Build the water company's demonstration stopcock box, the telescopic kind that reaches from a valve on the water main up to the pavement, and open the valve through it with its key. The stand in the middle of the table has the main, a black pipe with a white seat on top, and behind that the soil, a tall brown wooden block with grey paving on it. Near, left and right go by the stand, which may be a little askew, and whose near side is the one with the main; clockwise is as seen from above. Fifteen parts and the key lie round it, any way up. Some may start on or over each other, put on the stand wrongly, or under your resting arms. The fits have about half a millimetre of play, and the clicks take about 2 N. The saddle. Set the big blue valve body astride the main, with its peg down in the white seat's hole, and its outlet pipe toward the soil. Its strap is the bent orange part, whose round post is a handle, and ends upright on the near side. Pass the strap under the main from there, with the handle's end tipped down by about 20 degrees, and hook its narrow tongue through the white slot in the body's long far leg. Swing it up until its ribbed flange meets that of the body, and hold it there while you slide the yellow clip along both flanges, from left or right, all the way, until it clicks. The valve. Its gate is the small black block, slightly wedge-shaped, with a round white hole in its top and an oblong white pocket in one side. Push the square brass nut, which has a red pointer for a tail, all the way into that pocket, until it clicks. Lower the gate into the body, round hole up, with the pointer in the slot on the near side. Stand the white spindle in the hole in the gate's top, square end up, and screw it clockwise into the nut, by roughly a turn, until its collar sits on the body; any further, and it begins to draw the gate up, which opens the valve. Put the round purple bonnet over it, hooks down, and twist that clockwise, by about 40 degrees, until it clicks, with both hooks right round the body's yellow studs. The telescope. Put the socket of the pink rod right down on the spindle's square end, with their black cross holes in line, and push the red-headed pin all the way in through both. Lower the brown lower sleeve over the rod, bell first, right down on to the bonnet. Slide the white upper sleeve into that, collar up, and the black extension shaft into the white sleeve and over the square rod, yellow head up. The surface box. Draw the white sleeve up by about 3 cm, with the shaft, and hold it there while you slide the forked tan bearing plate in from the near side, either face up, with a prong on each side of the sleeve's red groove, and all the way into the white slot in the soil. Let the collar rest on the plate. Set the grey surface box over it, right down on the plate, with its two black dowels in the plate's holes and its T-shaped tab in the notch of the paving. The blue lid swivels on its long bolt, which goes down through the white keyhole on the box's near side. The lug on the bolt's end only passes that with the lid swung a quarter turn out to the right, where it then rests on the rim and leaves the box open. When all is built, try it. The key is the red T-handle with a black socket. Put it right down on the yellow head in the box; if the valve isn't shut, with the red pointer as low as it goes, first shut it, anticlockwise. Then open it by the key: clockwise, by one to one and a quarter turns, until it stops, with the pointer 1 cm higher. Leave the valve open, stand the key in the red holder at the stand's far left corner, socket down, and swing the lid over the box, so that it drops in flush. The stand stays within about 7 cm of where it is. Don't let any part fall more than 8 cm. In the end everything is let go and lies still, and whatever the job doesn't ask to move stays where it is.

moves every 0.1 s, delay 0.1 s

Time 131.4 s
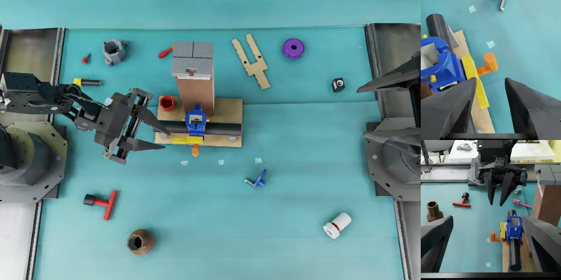C575 R550607288401516500500501600060 L474663294581555478467511406024

R497505501 L494502513466470502500
R498503500 L495502509478480501500
R499502499 L496502505490490501500
L496503502497497501500
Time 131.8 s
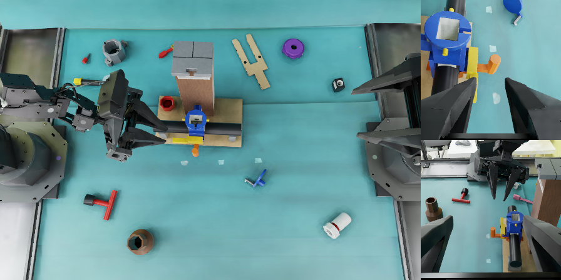C575 R549609289402518501501501600060 L473663297585550485495479402024

L496503500
L497502501
L496502500
L497502501
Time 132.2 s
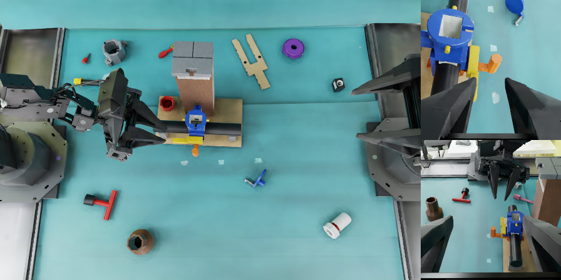C575 R549609289402518501501501600060 L473663297585550485497477403024

L498501501
hold
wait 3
L500501505488489500500
L500502510476479501500
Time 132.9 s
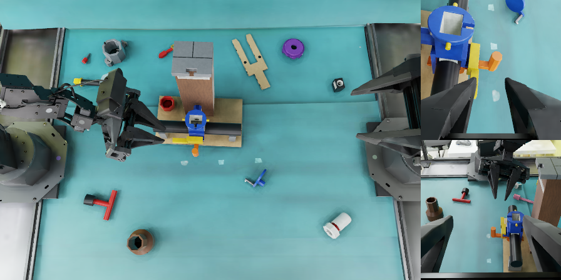C575 R549609289402518501501501600060 L472664297586550486499475403024

L499502513468473501500
L499502513467473500500
L498503514467472500500
L498504515467472500500
